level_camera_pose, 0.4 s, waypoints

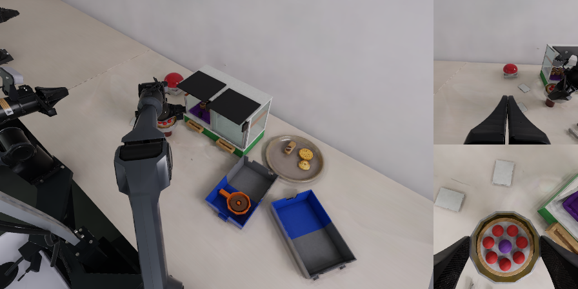R -188 611 608, -6 89 45, 99 0 14, 88. L -459 456 566, 60 23 77, 79 1 -62, 0. Camera 698, 0 78 63, 100 0 0
R453653402494589545599500514088 L385614392560523577579501438000

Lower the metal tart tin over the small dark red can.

R453660402494589545599500514083 L385614391
